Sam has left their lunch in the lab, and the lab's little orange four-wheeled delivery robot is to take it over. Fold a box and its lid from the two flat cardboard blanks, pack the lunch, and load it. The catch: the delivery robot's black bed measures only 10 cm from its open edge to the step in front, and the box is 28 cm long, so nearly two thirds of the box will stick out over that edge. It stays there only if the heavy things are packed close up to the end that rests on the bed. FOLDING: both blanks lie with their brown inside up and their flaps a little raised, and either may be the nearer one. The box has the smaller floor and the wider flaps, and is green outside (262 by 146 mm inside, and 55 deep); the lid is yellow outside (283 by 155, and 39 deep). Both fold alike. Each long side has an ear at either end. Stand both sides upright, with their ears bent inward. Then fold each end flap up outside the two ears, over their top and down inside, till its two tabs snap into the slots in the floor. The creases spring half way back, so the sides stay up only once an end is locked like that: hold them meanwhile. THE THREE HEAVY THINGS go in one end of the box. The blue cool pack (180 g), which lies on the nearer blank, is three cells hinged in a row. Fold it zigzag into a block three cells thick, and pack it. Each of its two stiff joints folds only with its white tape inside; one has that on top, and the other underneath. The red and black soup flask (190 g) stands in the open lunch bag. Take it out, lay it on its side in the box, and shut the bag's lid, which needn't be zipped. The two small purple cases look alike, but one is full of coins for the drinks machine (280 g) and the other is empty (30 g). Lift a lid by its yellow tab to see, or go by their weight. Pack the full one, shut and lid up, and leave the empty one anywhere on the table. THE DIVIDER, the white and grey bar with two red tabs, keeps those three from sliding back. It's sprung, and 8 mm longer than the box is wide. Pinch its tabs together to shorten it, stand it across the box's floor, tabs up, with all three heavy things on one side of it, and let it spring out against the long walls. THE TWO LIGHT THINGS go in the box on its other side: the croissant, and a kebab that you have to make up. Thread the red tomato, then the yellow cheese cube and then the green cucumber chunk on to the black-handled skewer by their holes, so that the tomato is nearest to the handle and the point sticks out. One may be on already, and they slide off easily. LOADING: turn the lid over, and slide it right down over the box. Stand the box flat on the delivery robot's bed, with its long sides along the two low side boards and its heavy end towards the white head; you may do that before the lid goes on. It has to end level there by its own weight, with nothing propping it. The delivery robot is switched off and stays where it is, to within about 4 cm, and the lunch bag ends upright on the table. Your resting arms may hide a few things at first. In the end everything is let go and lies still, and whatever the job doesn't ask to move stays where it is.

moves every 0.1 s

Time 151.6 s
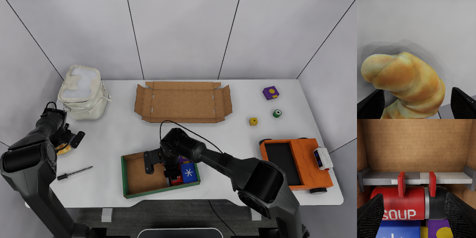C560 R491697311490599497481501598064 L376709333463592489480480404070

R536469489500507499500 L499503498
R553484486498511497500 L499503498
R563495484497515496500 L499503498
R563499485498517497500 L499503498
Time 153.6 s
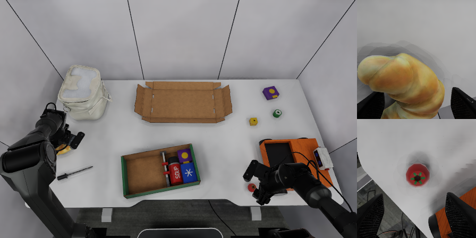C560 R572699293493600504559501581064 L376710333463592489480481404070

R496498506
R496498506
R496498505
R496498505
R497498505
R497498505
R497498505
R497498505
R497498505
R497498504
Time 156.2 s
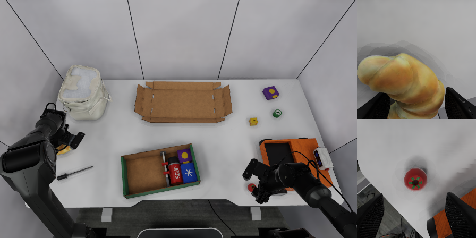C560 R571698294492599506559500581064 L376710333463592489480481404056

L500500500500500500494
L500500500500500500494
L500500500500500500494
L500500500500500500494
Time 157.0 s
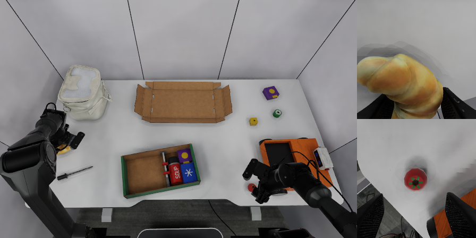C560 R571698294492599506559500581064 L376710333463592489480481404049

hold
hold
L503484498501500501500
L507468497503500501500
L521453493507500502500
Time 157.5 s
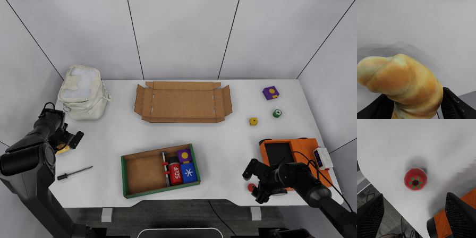C560 R571698294492599506559500581064 L376707332463592490481482404049

L535445489510499503500
L546445486513499504500
L549447485514498503500
L545455485514493500500
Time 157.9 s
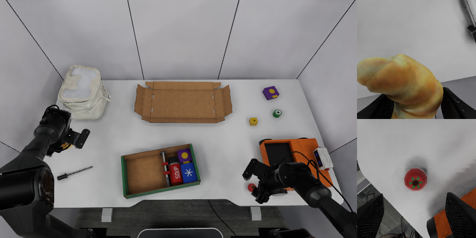C560 R571698294492599506559500581064 L390688329459591504481496402049

L540462486513488497500
L537472487512483492500
L537479487512479488500
L537486487512475484500
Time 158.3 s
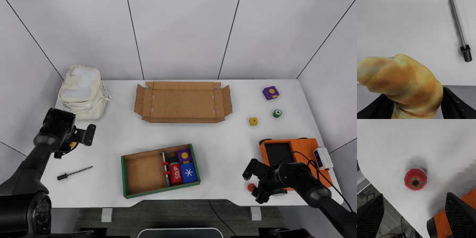C560 R571698294492599506559500581064 L400679326463592511499511401049

L536489487512473482500
L535493488511472479500
L534494489512471478500
L534496490510470477500
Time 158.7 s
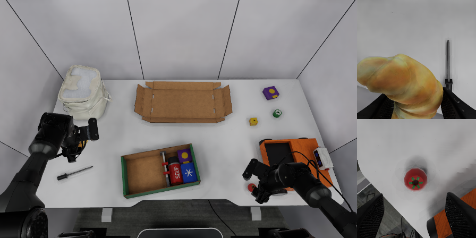C560 R571698294492599506559500581064 L411677323478597514532521407049

L533497491509468476500
L532497492507467476500
L532497492506467475500
L532497493505467475500
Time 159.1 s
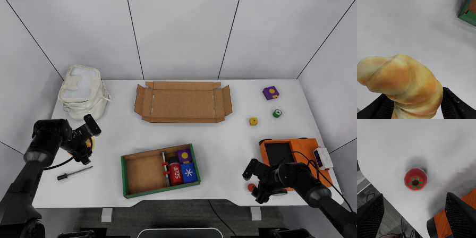C560 R571698294492599506559500581064 L420677319497599516566514426049

L532496494503467475500
L531496496501467475500
L531495496498467475500
L532497495496467476500
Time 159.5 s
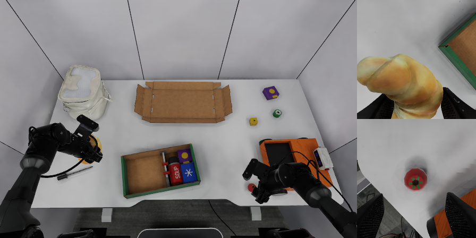C560 R571698294492599506559500581064 L429677317515597518589495455049

L534497493493468477500
L535500491491470479500
L536501491490471480500
L539505490488474483500
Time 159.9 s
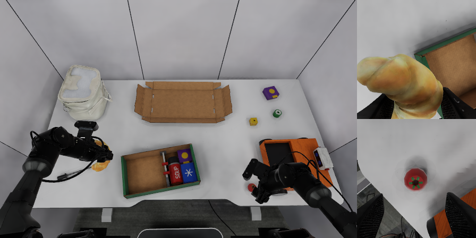C560 R571698294492599506559500581064 L438679314529594516595473489049

L542507489486476485500
L546515489482481491500
L549523488477485495500
L553533486471490500500
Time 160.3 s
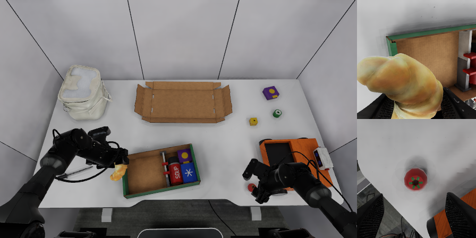C560 R571698294492599506559500581064 L450684310535594505593465511049

L555538485468494504500
L539524492479497503500
L521510496489499502500
L508500499497500500500
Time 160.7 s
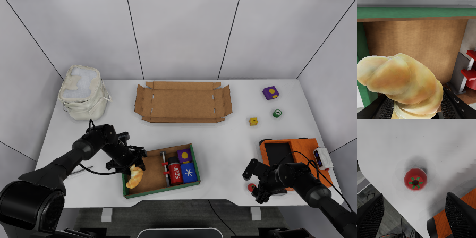C560 R571698294492599506559500581064 L463694307532593482593473525049

L504497501
L504497500
L504497500
L504497500
L504497500
L504497500
L503497500
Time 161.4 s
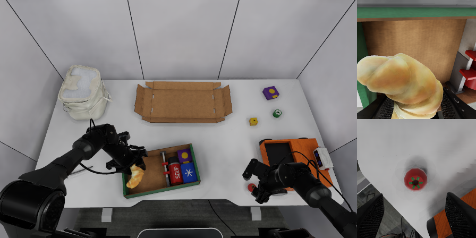C560 R571698294492599506559500581064 L463694307532593481593473525049

L502498500
L502499500
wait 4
L503505500496500506500
L505512500493499512500
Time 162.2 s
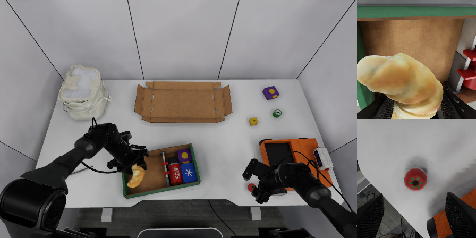C560 R571698294492599506559500581064 L465694307530593479593476526049

L504518500493499513500
L500522499494499511500
L498523500497500506500
L498522501
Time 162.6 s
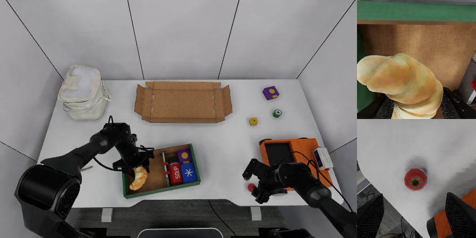C560 R571698294492599506559500581064 L466701306520594472595488528049

L499518503
L499517502
L498515500
L498514499
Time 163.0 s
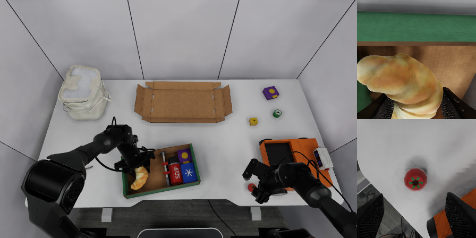C560 R571698294492599506559500581064 L465705307519594473595488528049

L499513499
L499510499
L499510499
L500510499
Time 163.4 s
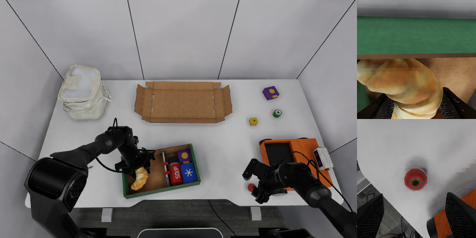C560 R571698294492599506559500581064 L465707307519594473596489527049

L500510499
L500507498
L500505498
L500503498
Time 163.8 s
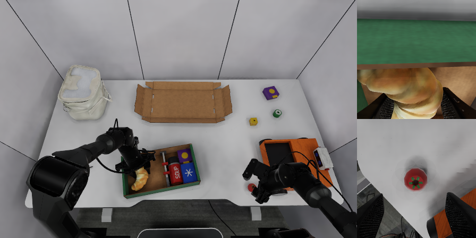C560 R571698294492599506559500581064 L465709307519594473596489527049

L500503499
L500503498
L500503498
L500503499
L500503499
L500503498
L500502499
L500502499
L500503498
L500503499
L500502499
L500502499
L500502499
L500503499
L500503498
L500502499
L500502499
L500502499
L500502499
L500502499
L499502499
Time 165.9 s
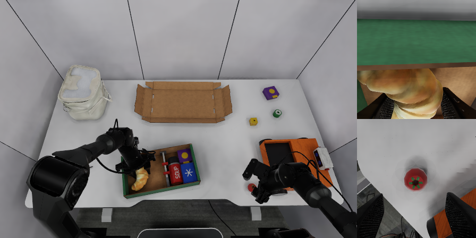C560 R571698294492599506559500581064 L465709307519594473596488527049

L499502498
L499501498500500500514
L499501498500499500509
L499495499
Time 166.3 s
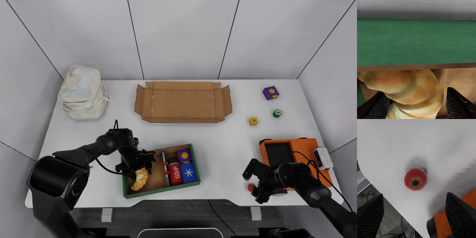C560 R571698294492599506559500581064 L465710307519594473595488527059

L499488502501500499500
L498473505503500498500
L496459507505500497500
L489452508510499495500
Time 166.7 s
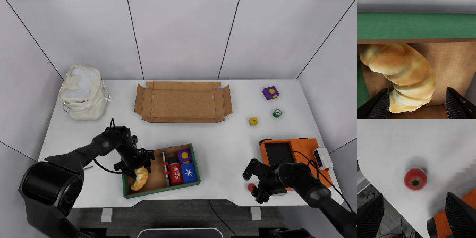C560 R571698294492599506559500581064 L465703308522595476595485527059

L482451508514498493500
L468464505512488497500
L458478499507479501500
L452489497502470505500
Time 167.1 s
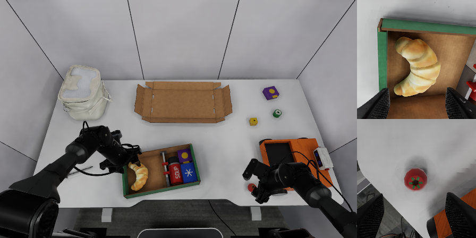C560 R571698294492599506559500581064 L456692309527596491590478538059

L450494499500465507500
L447496500498463509500
L446497501498461509500
L445497501498461509500
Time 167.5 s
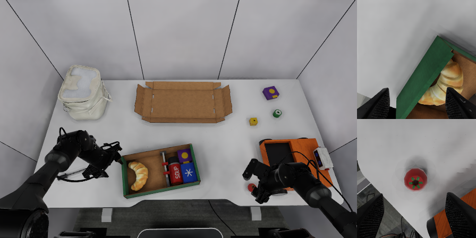C560 R571698294492599506559500581064 L440692308522598497569487571059

L445497500498460509500
L445497500498460509500
L445497500498460509500
L445497499498460509500
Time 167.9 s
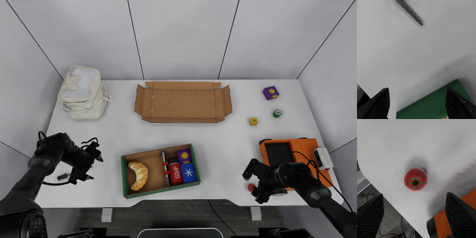C560 R571698294492599506559500581064 L424692307514599501532495595059

L445497499499460509500
L444497500499461509500
L443497501499462509500
L442501501499465509500
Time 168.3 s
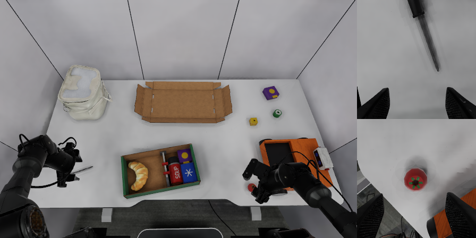C560 R571698294492599506559500581064 L407692306506600502490498599059

L442504501499468508500
L440515500500478507500
L438524501500486505500
L455518501500493504500
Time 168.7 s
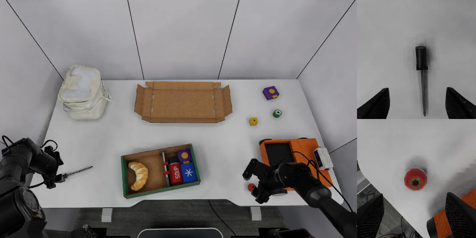C560 R571698294492599506559500581064 L391698305501600501465499594059

L474508502501498503500
L487499502501500503500
L491497502
L492497502
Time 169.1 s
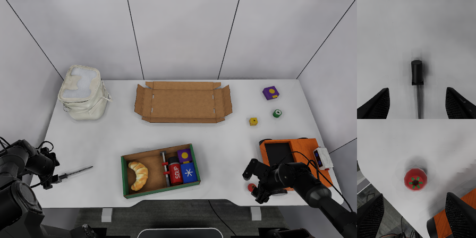C560 R571698294492599506559500581064 L388700305500600501464499593059

L493497502
L492497502
L492497502
L493497502
L493497502
L493497502
L492497502
L493497502
L494497501
L494498501
L494498501
L494498501
L494498501
L494498500
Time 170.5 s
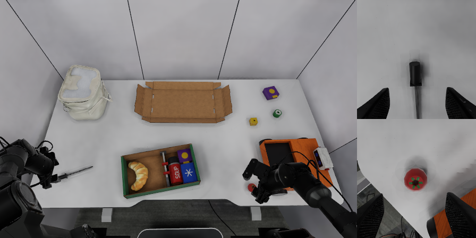C560 R571698294492599506559500581064 L387700305499600502464498593059

L496498500
L497499500
hold
L498499501
hold
R499510501500500500491
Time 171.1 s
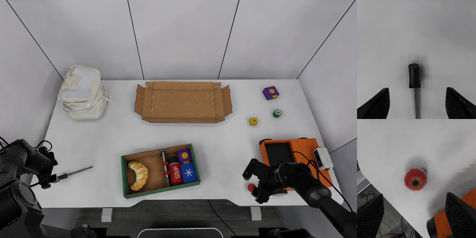C560 R571698294492599506559500581064 L386699305499600502464498593059

R498519501500499500491
R498518501500499500495
R498518499
R498517498
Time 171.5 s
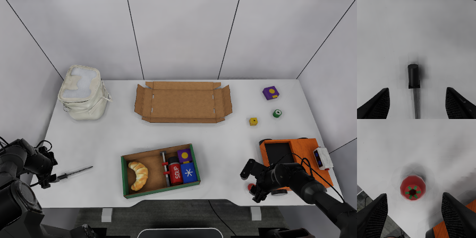C560 R571703295492599507559499580056 L386699305499600502464498593059

R498518497
R499513497
R499511497
R499511496
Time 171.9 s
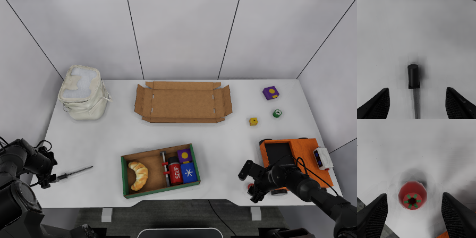C560 R570707296491599507560499580056 L386699305498600502464498593059

R499512496
R500512496
R500511496
R500509496
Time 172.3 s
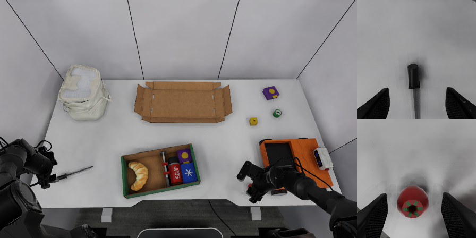C560 R570710296491599507559499580056 L386699305498600502464498593059

R500507495
R500504495
R500503495
R500502495
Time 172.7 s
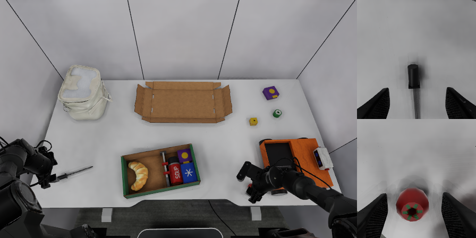C560 R570711296491599507559499580056 L386699305498600502464498593059

R500503495
R500502495
R500502495
R500502495
R500502495
R501502495
R501502496
R500501497
hold
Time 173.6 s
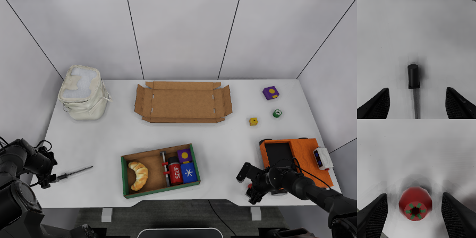C560 R570712295491599506559500581056 L386699305498600502464498593059

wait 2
R501501499500500500495
R501500499500500500495
R500500500500500500492
R500500500500500500492
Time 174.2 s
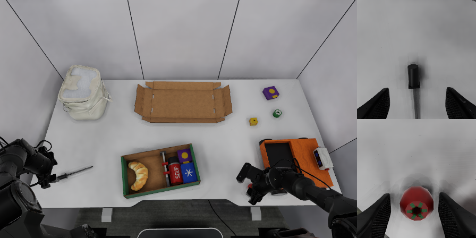C560 R570712295491599506559500581049 L386699305498600502464498593059

R500500500500500500492
R501500500500500500492
R501500500500500500492
R500500500500500500492
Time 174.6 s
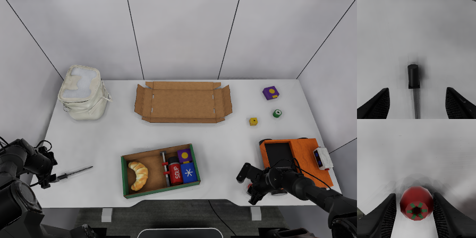C560 R570712295491599506559500581036 L386699305498600502464498593059

R500500500500500500492
R500500500500500500492
R501500500500500500492
R500500500500500500495
